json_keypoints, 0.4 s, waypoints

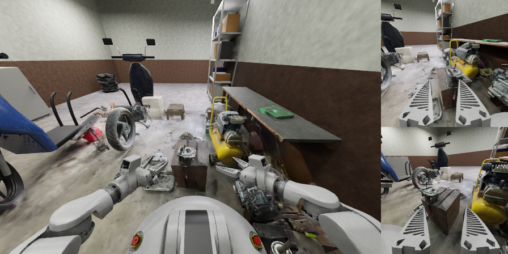R 426 -174 171, 76 49 -43, 51 -86 -7, 119. L 417 193 207, 87 -32 -38, -34 -94 1, 84. Base. Camera 37 26 662, 84 0 -54, 0 -100 0
{"right": {"points": [335.6, -232.7, 223.1, 390.8, -114.4, 176.2, 462.1, -233.6, 166.1]}, "left": {"points": [312.9, 231.4, 253.2, 399.0, 144.2, 207.7, 434.5, 241.4, 206.4]}, "base": [0.0, 0.0, 0.000]}

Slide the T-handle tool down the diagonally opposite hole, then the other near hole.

{"right": {"points": [401.6, -212.8, 208.8, 423.3, -83.4, 163.8, 522.2, -180.2, 148.5]}, "left": {"points": [362.9, 219.2, 253.3, 436.9, 126.3, 207.3, 480.0, 200.3, 206.8]}, "base": [0.1, 0.0, 0.000]}
